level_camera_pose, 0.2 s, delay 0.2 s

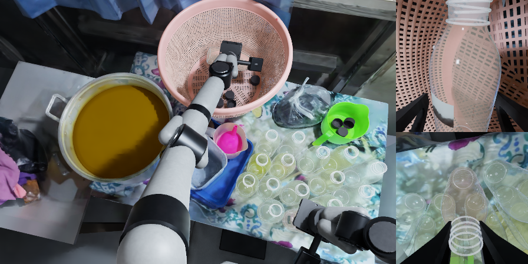R 199 748 5, -3 100 2, -89 -3 45, 27. L 30 866 550, 13 82 55, -19 57 -80, 71. Camera 919, -10 95 31, 99 10 0
R550687251497600502411497545027 L507716388513582555481557420071

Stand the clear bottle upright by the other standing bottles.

R550688251498600502411498545022 L508717387513583554481556419071
